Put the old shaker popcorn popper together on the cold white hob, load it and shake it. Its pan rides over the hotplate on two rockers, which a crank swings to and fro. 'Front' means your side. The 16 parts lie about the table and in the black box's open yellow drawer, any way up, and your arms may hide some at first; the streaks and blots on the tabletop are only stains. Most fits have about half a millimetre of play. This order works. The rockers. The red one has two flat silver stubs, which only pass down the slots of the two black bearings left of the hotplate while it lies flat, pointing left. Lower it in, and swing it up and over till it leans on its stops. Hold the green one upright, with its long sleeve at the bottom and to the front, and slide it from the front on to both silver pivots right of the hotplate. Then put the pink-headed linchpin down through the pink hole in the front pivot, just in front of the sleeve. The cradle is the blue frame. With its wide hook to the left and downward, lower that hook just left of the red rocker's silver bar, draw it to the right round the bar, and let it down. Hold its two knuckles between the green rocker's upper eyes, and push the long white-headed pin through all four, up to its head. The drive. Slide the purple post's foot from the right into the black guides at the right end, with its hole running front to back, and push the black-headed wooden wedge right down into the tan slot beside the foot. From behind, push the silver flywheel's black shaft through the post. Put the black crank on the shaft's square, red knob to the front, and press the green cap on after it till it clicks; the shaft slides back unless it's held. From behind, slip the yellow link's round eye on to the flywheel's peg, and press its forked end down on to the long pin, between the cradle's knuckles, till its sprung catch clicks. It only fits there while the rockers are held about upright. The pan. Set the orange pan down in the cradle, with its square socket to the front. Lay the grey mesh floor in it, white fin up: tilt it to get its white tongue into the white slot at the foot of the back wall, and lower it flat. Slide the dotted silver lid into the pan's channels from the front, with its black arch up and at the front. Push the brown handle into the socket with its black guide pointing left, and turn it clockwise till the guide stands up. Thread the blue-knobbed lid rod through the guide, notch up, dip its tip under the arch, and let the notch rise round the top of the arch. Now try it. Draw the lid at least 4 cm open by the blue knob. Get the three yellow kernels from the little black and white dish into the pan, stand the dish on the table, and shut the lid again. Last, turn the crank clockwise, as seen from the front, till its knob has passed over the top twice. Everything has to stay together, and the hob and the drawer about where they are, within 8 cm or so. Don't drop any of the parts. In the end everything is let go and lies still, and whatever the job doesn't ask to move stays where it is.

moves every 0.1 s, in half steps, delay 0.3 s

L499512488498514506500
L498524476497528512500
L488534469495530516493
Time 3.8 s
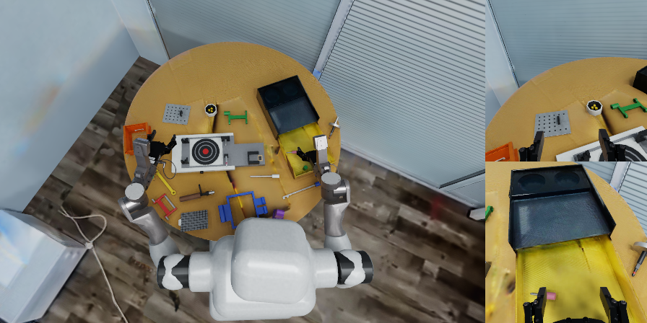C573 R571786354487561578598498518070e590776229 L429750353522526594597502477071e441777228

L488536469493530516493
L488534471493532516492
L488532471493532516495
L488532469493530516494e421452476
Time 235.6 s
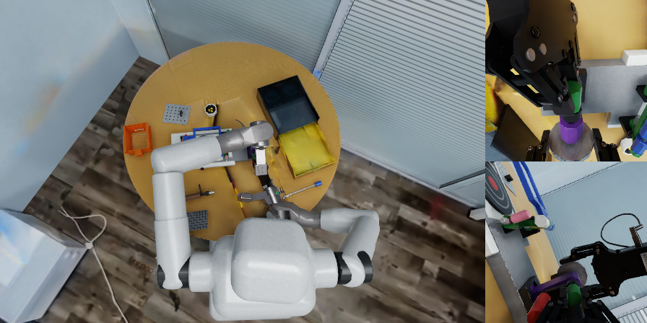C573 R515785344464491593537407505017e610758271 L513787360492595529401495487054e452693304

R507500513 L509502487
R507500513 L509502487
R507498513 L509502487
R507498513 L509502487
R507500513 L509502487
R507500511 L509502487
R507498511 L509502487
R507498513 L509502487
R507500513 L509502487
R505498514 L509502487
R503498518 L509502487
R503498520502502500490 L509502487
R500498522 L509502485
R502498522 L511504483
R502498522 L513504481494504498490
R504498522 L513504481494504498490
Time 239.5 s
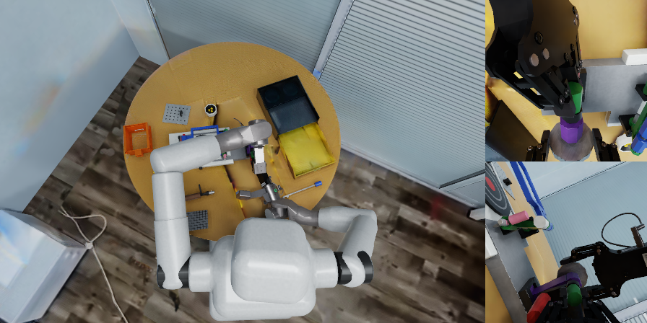C573 R513785347463489592539408505017e608759272 L511786362490595530401494485054e451693304

R507498521 L524504474494506498490
R507498521 L524504474494506498490
R507498519 L524506474494506498490
R507498519 L524506474494506498490
R507498519 L524504474494506496490
R507498519 L524504474494506496490
R507498519 L524506474494506496490
R507498519 L524506474494506498490
R507498519 L524504474494506498490
R504498522 L524504474494506498490
R502498526498500498490 L524506474492506497490
R500498528 L524506474492506497490
R498498530498500500490 L524506472494506496490
R500498528 L526506472494506496490
R500500526 L526506470492506495490
R500498526 L526506470492508497490
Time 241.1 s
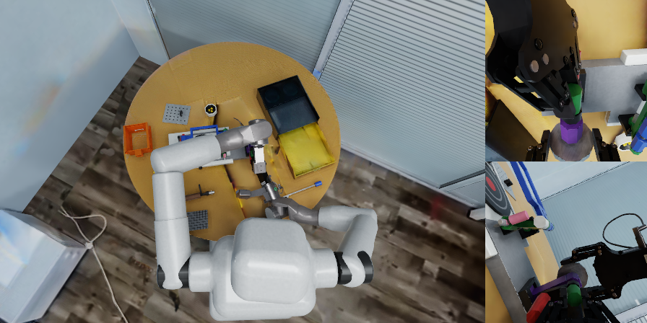C573 R512785347462490592538408506017e608758272 L511786363490595530401494485054e452693304

R500498526 L526506470492508497490
R500498526 L526506472492506495490
R500498526 L526506472492506495490
R500498526 L526506472492506495490
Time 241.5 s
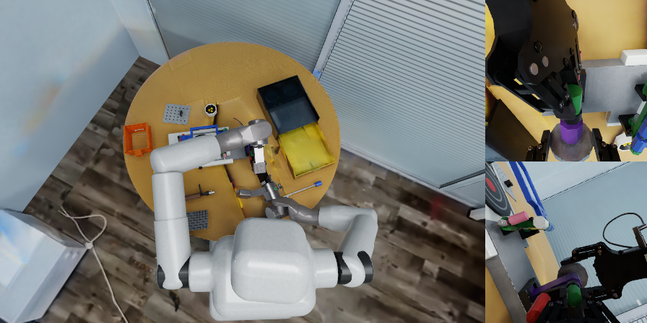C573 R512785348462490592539408506017e608758272 L511786363490595530401494485054e451693304

R500498524 L526506470492506495490
R500498524 L526506470492506495490
R502498524 L526506472492506495490
R502498522 L526506470492506495490
R502498522 L526506470492506495490
R502498522 L526506470492506495490
R502498522 L526506470492506495490
R503498520 L526506470494506496490
R503498520 L526506470494506496490
R503498520 L528506470492506495490
R503498520 L528506472492508497490
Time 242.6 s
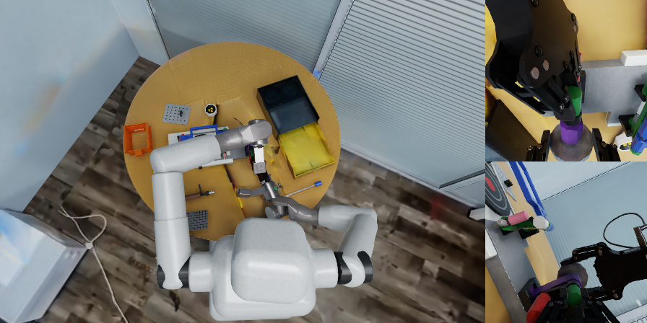C573 R512785348462490592539408506017e608758273 L511786363490595530401494485054e451693304

R503498520 L526506472492508497490
R503498518 L526506472492506495490
R503498518 L528506472492506495490
R503498518 L528506472494506496490
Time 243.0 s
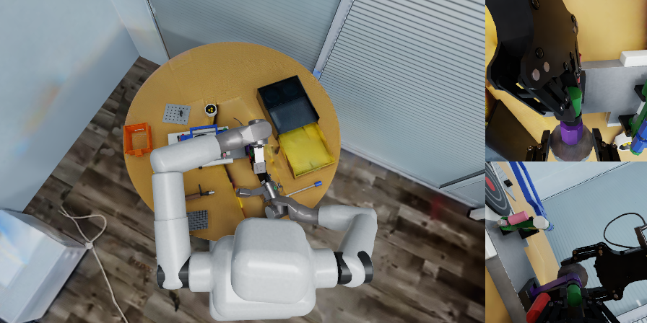C573 R512785348462490592539408506017e608758273 L511786363489595530401494485054e451693304

R503498518 L528506472494506496490
R503498518 L528506470492506495490
R503498516 L528506470492506495490
R503498516 L528506472492506495490
R503498516 L528506472492506495490
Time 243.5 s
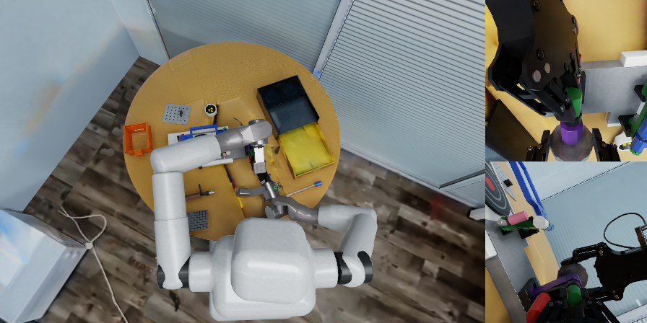C573 R512785349462490592539408506017e608758273 L511786363489595530401494485054e452693304

R503498516 L528506472494506496490
R503498516 L528506470494506496490
R503498516 L528506470494508496490
R503498516 L528506470492508495490
R503498516 L528506470492508495490
R503498516 L528506472492508495490
R503498510 L528506472492506495490
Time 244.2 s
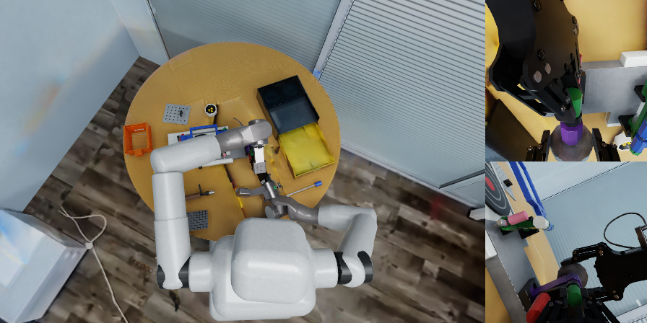C573 R512785349462490592539408506017e608758273 L511786363489595530401494485054e452693304

R504500502 L528506472492506495490
R504500496 L528506472494506496490
R505500492 L526506472494506496490
R503500492 L526506474494506496490
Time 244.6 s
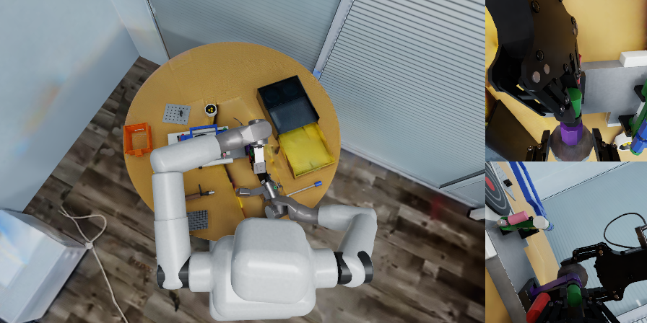C573 R512785349462490592539408506017e608758273 L511786363490595530401494485054e451693304

R501500490 L524506478494506496490
R501500486 L523506480494504496490
R501500486 L521506481496504496490
R499500490 L521504483496504496490
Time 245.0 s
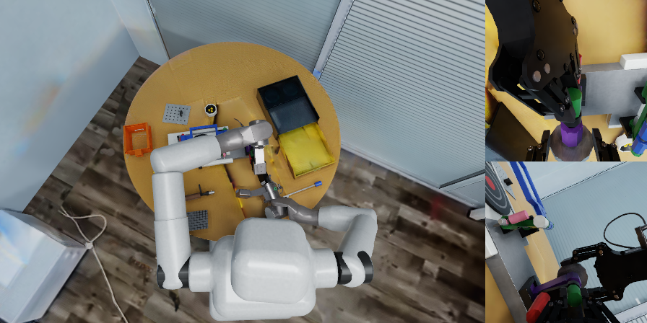C573 R512785348463491592538408506017e608758272 L511786362490595529401494486054e452693304

R498500494 L521504483496504496490
R498500494 L521504485496504496490
R498500494 L521504485496504496490
R498500496 L521504485496504496490
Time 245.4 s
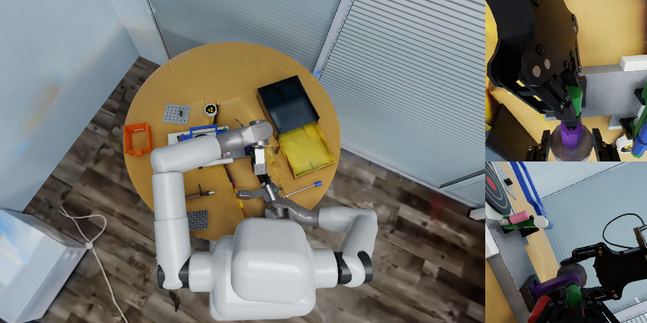C573 R513785346463491592538408506017e609758272 L512786361490595529401494486054e452693304

R498500496 L521504485496504496490
R498500496 L521504485496504496490
R498500496 L521504485496504496490
R498500496 L521504485496504496490
R498502496 L521504485496504496490
L521504485498504496490
L521504487498504496490
L521504487496504496490
L521504487496504496490
L521504487496504496490
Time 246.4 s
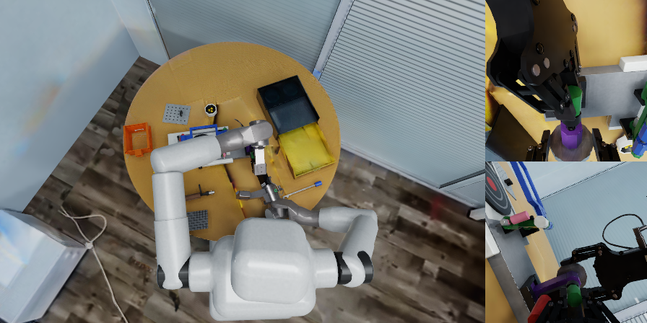C573 R513785346463491592538408506017e609759272 L512786360490595529401493486054e452693304

L521504487498502496490
L521504487498502496490
L521504487498504496490
L521504487496504496490
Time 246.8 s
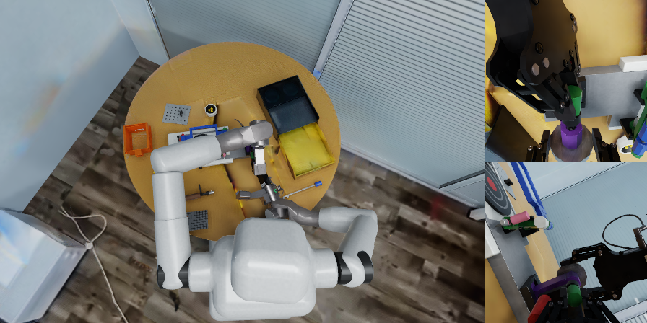C573 R513785346463490592538408506017e609759271 L512786360490595528401493487054e452693304

L521504487496504496490
R503498492500496500490 L521504487496504494490
R507498484 L521504487498504494490
R506498494 L521504487498504496490
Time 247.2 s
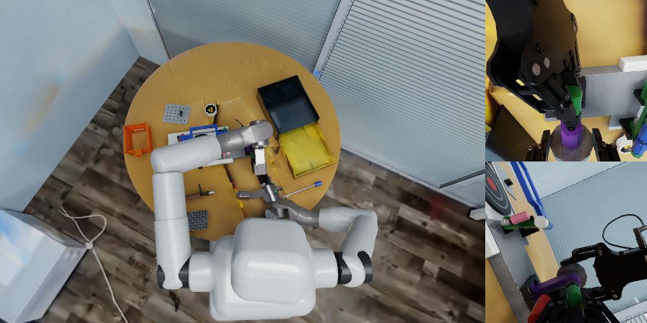C573 R513785346463490592538408506017e609758271 L512786360490595528401493486054e452693304

R509496509 L521504487
R507496515 L521504487496504496490
R507496519 L521504487496504496490
R504496522 L521504487498504496490
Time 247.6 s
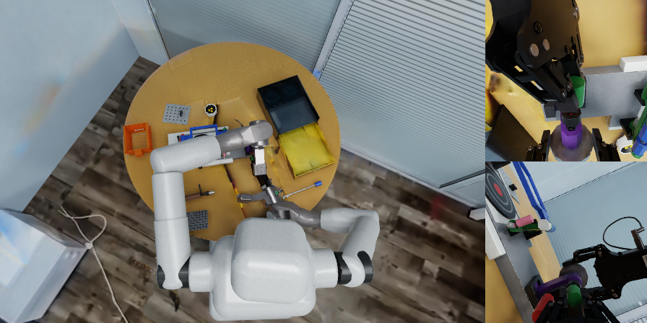C573 R512785343460491591538408508017e610758271 L512786360490595528401494486054e451693304

R504494522 L521504487498504496490
R504494524 L521504485496504496490
R506494530 L521506485496504496490
R506494528 L523506484496504496490
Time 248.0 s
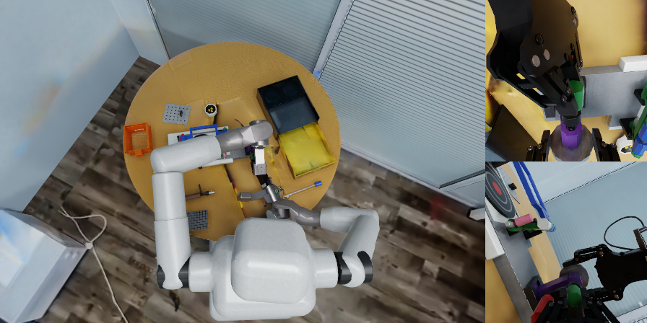C573 R512785345460491591538408508017e610758272 L512786361490595528401493486054e452693304

R508494531 L523506482496504496490
R508494535 L523506480496504496490
R510494533 L526506478494506496490
R510492531 L526506476494506496490
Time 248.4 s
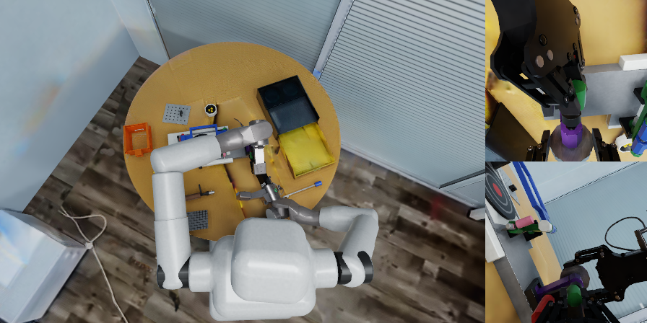C573 R511785346459491591539408508017e609758272 L511786361490595529401493486054e452693304

R510492529 L526506474494506496490
R512492529 L526506474494506496490
R512492527 L526506474494506496490
R512492527 L526506474494506496490
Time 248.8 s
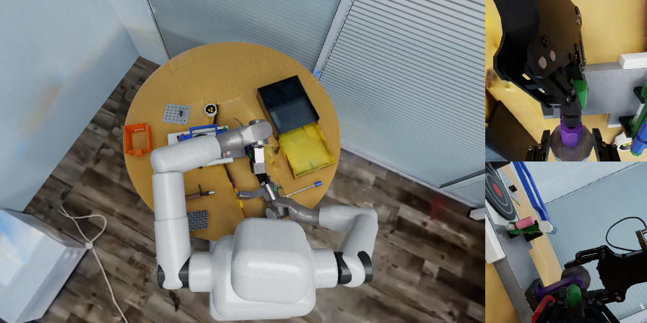C573 R511786347459491591539408508017e609758273 L511786362489595530401494485054e452693304

R512492527 L526506474494506496490
R512492527 L526506474494506496490
R512492527 L526506474492506495490
R514492527 L526506474492506495490
R514492527 L526506474494506496490
R514492527 L526506474494506496490
R514492527 L526506474494506496490
R514492525 L526506474494506496490
R511494519 L526506474494506496490
R509496513502504498490 L526506474494506496490
R509496509 L526506474494506496490
R508496503502502500490 L526506474494506496490
R506496498 L524506476494506496490
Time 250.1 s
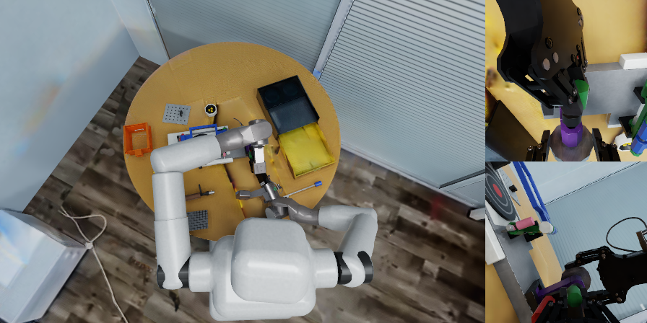C573 R510786347459491591539408508017e608758273 L511786362489595530401494485054e452693304

R504498494500500500490 L524506476494506496490
R504498496 L524506478494506496490
R508498503 L521506479494504496490
R508498505 L521504481494504496490
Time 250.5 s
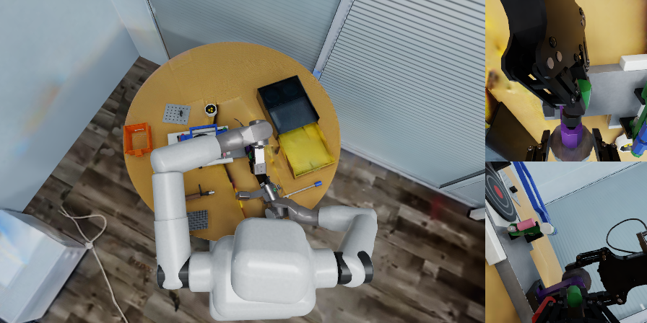C573 R510786346459491591539408508017e608758272 L512786361490595529401494486054e452693304

R508498507 L521504481496504496490
R508498507 L521504483496504496490
R508498507 L521504483496504496490
R508498507 L521504483496504496490
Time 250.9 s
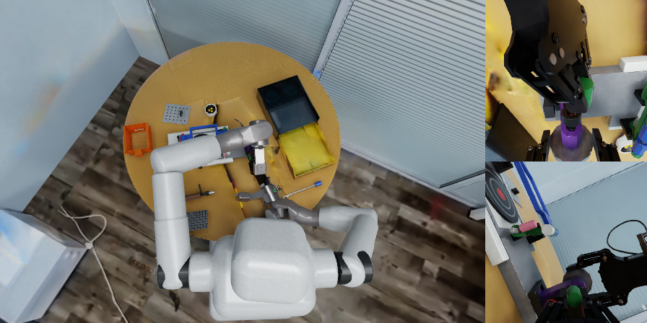C573 R510786345458491590539408509017e609758272 L512786361490595529401494486054e452693304

R508496507 L521504483496504496490
R508496505 L521504483496504496490
R506498504 L521504483496504496490
R504496504 L521504483496504496490
R504496504 L521504483496504496490
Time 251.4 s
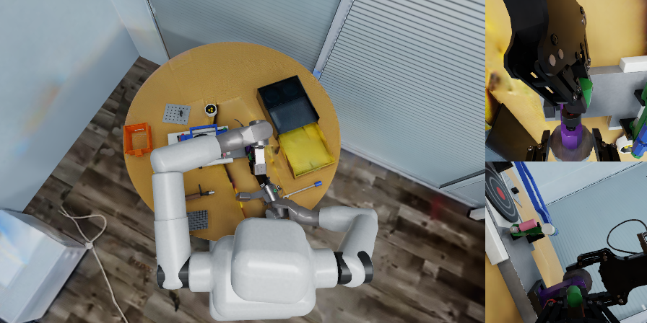C573 R510786345458491591539408509017e609758272 L512786361490595529401494486054e452693304

R504496504 L521504483496504496490
R504496504 L521504483496504496490
R504496504 L521504483496504496490
L521504483496504496490
L521504483496504496490
R506496498 L521504483496504496490
R510494495504500500490 L521504483496504496490
R511494491 L521504483496504496490
R507500488502498500490 L521504483496504496490
R505500492 L521504483496504496490
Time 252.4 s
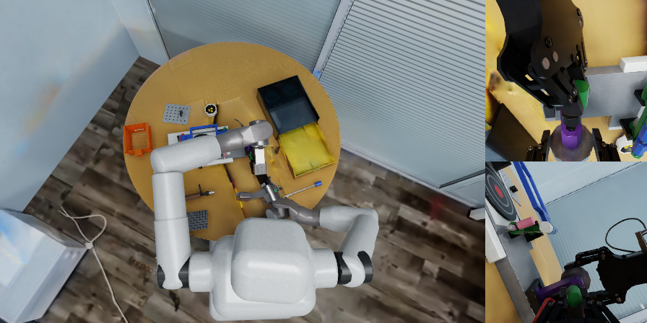C573 R511785345459490591539408507017e609758272 L512786361490595529401494486054e452693304

R502502498500496500490 L521504483496504496490
L521504483496504496490
L521504483496504496490
R496502498 L521504483496504496490
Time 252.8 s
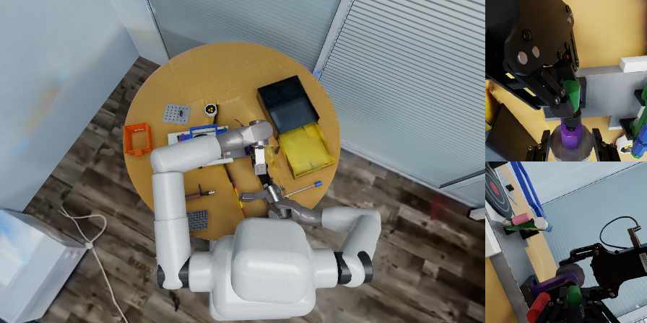C573 R513784345459489590538408506017e611757271 L512786361490595529401494486054e452693304

R496502498 L521504483496504496490
L521504483496504496490
L521504483496504496490
L521504483496504496490
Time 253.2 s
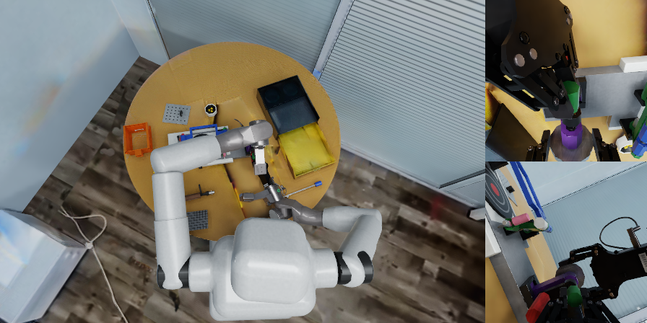C573 R513784345458488590538408506017e611756272 L512786361490595529401494486054e452693304

L521504483496504496490
L521504483496504496490
L521504483496504496490
L521504483496504496490
L521504483496504496490
L521504483496504496490
R500500502 L521504483496504496490
R500500506 L521504483496504496490
R499500510 L521504483496504496490
R501500512 L521504483496504496490
R501500514 L521504483496504496490
R499500518 L521504483496504496490
R499500520 L521504483496504496490
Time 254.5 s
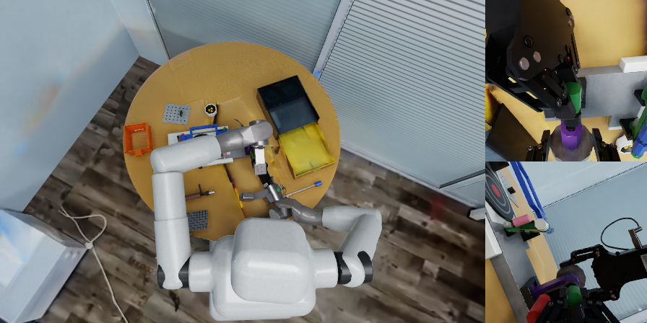C573 R513784345457489590538408507017e611756272 L512786361490595529401494486054e452693304

R499498520 L521504483496504496490
R499498516 L521504483496504496490
R501498520 L521504483496506496490
R500498524 L523504482496506496490
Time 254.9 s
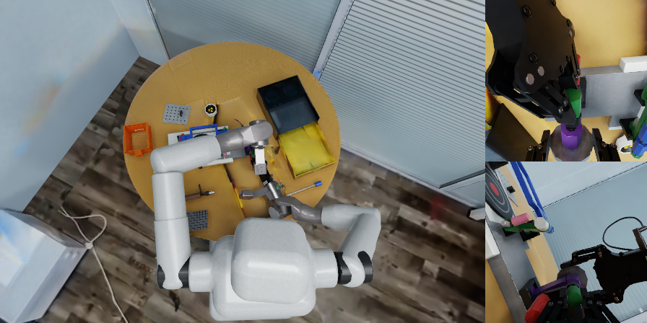C573 R512785347457489590538408507017e610756273 L512786361490595529401494486054e452693304

R500500522 L523506480494506496490
R501500520 L523506480494504496490
R503498518 L526506478494504496490
R503498516 L526506476494506496490
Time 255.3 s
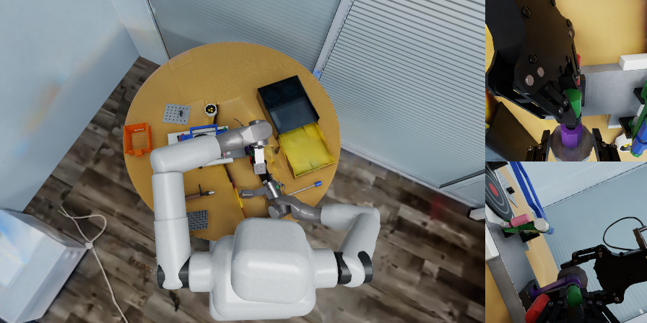C573 R512785348456488589539408507017e610756273 L511786362490595530401494486054e451693304

R503498516 L526506474494506496490
R503498516 L526506474494506496490
R503498516 L526506474494506496490
R503498514 L526506474494506496490
R503498514 L526506474494506496490
R503498514 L526506474494506496490
R503498514 L526506474494506496490
R503498514 L526506474494506496490
R503498514 L526506474494506496490
R503498514 L526506474494506496490
R503498518 L526506474494506496490
R500498522500500500490 L526506474494506496490
R500498524 L526506474494506496490
R498498528502500500490 L526506474492506495490
R500498526 L526506472492506495490
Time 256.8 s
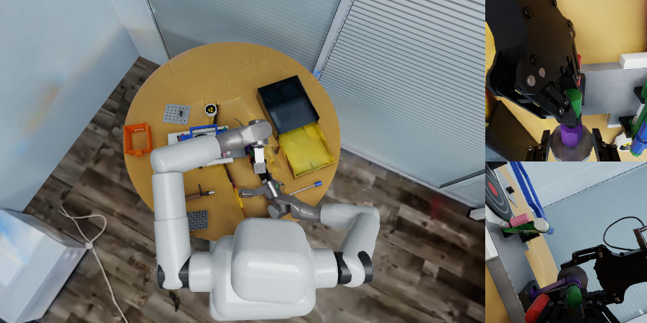C573 R512785349456488589539408507017e610756274 L511786362490595530401494485054e451693304

R500498526 L526506472494506496490
R500498524 L528506472494506496490
R500498522 L528506472492506495490
R502498522 L528506472492508495490
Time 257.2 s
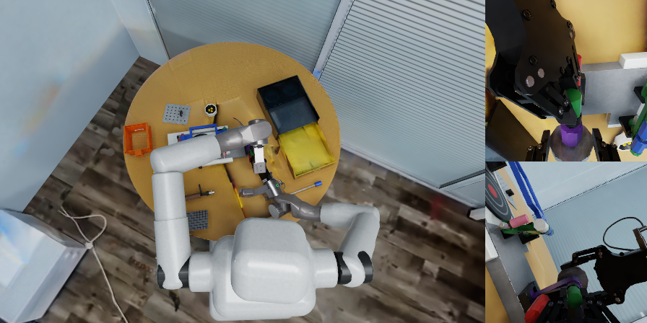C573 R511785349455487588539408507017e609756274 L511786363490595530401494485054e451693304

R502498522 L528506472492508495490
R502498522 L528506470494506496490
R502498522 L528506472494506496490
R502498522 L528506472492506495490
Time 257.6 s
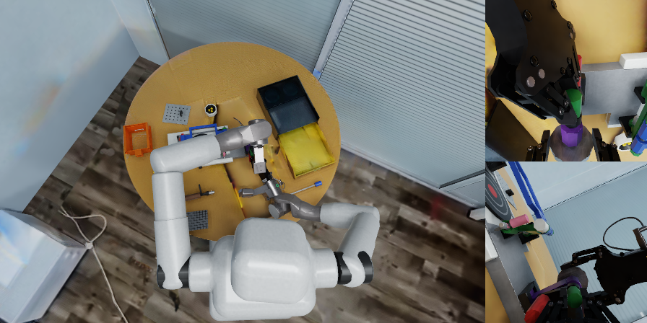C573 R511785350455487588539408507017e609756274 L511786363490595530401494485054e451693304

R502498522 L528506472492508495490
R502498522 L528506472492508495490
R503498520 L528506470494506496490
R503498520 L528506470494506496490
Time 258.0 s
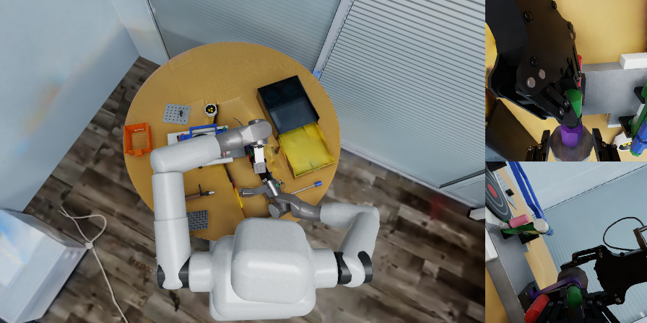C573 R511785350455487588539408507017e609756274 L511786363490595530401494485054e451693304

R503498520 L528506470494508496490
R503498520 L528506472492508495490
R503498520 L528506472492508495490
R503498520 L528506472492506495490
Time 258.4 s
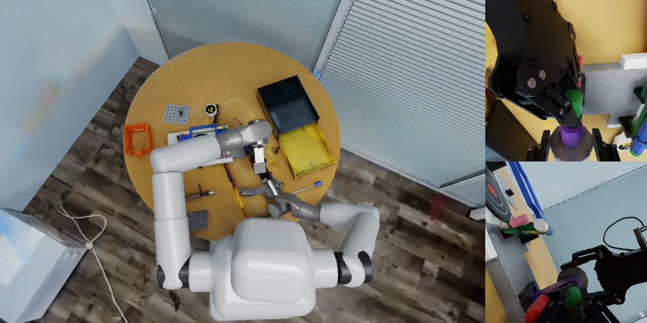C573 R511785350455487588539408506017e609756274 L511786363489595530401494484054e451693304

R503498520 L528506472494506496490
R503498520 L528506472494506496490
R502498522 L528506472492506495490
R500498524500500500490 L528506472492506495490
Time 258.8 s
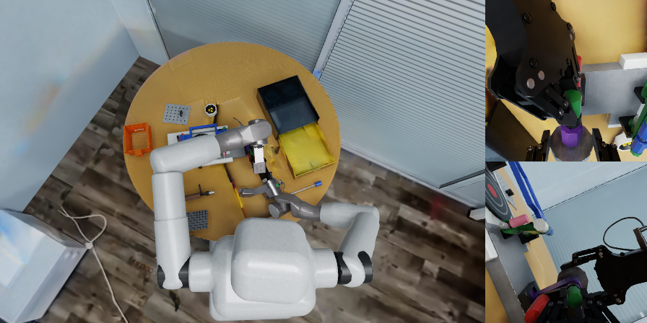C573 R511785350455487588539408506017e609756274 L511786363490595530401494485054e451693304

R500498528 L528506472492506495490
R500498528 L528506470494508496490
R500498528 L530506470494508496490
R500498528 L530506470492508495490
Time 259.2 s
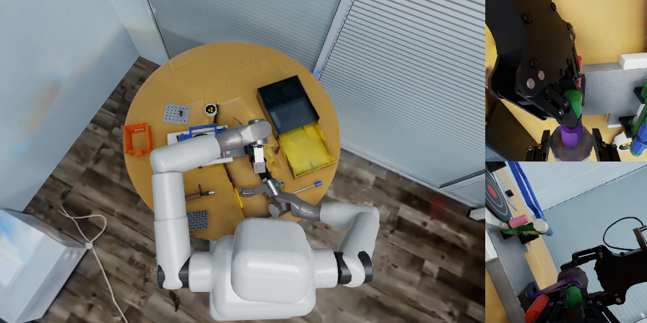C573 R511785350455487588540408507017e609756274 L511786363490595530401494485054e451693304

R500498528 L530506470492506495490
R500498528 L530506470492506495490
R500498528 L530506470492506495490
R500498526 L530506470492506495490
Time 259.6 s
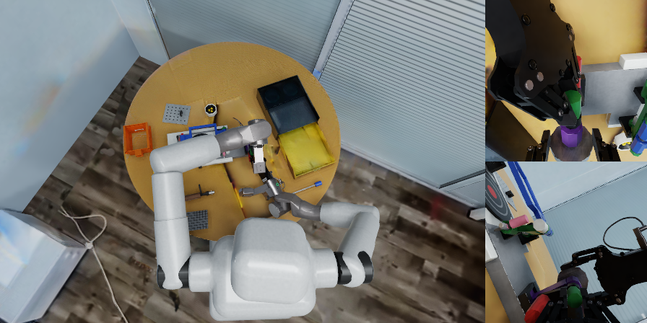C573 R511785350454487588540409507017e609756275 L510786363489595530401494485054e451693304

R500498526 L530506470494508496490
R500498526 L530506470494508496490
R500498526 L530506470492508495490
R500498526 L530506470492506495490
R500498526 L530506470492506495490
R500498526 L530506470492506495490
R500498526 L530506470492506495490
R500498526 L530506470494506496490
R500498524 L530506470494508496490
R500498524 L530506470492508495490
R501500512 L510496499500502496460
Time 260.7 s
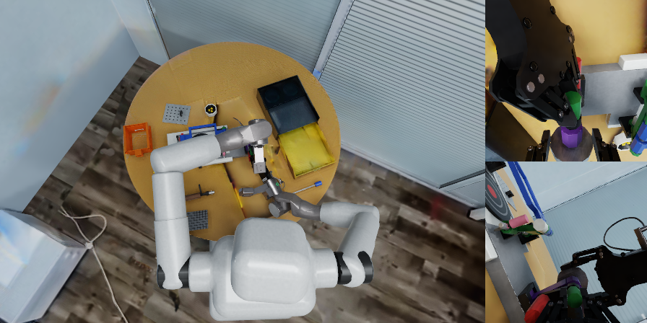C573 R511785351454487588540408507017e609756275 L510786363489595530401493485054e452693304

R500500506 L522496498500502494475
R500500506 L522496496500502494475
R500500506 L522496496500502494476
R498500506 L522496496500504494490
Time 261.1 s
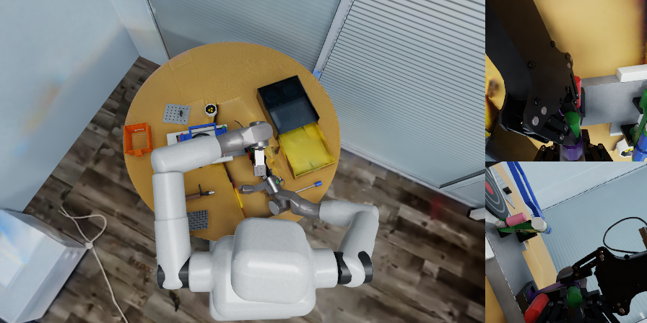C573 R511784353455487588539408506017e609756275 L512788359489596527401493487025e452693304

R498500506 L522496496498504494490
R500500506 L522496496498504494490
R500500506 L522496496
R498500506 L522496496
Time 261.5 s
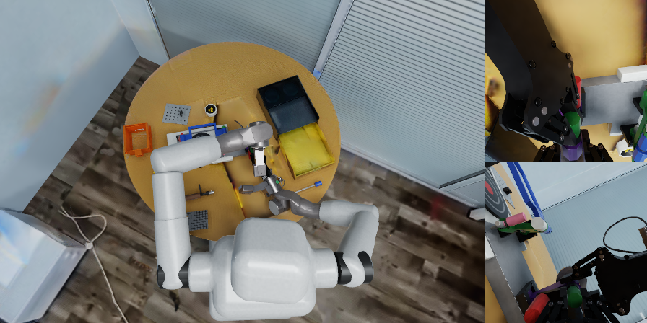C573 R511784353455487588539408506017e609756275 L512788359490596527401493487025e452693304

R498500506 L522496496
R500500506500500500514 L522496496500502496538
R500500506500500500509 L522496496500502496538
R500500506500500500507 L518496497500502496532
R504502506 L506494504502500498512
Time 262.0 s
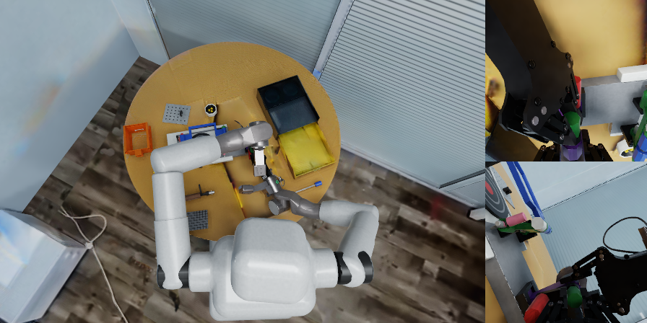C573 R511784353455487588539408506017e609756275 L512788359490596527401493487028e452693304

R504504506 L504494506
R504504506 L504494506
R504504506 L504492506
R504504506 L504492506
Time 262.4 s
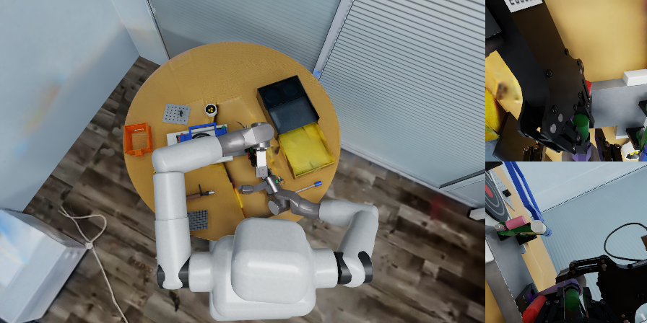C573 R510784353454486588540409506024e608756276 L514788358492596527401495488061e452694304

R506504506 L504492506
R506504506 L504494506
R506504506 L504494506
R506504506 L502494504
R506504506 L502494504
R504502506 L502494504
R504502506 L502494506
R506504506 L502494506
R506504506 L502496504
R506504506 L502496504
R506502506 L502496504
R506502506 L500496504
R506504506 L500496504
R506504506 L500498504
R506502506
R506502506
R504504506500502498476
R506504506500502498476
R504502504500502498484
R504502504500502500484
